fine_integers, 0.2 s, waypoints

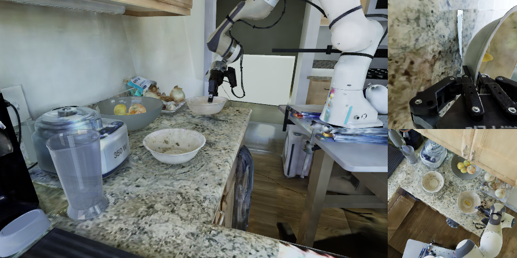R 523 -199 75, 23 69 -69, 22 65 72, 11. Camera 588 945 384, 1 -93 -37, -100 -2 0
52282,-19900,7512,4521,27455,11773,1063

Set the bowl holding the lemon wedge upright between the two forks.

53983,-13161,7819,4738,27500,11343,1106
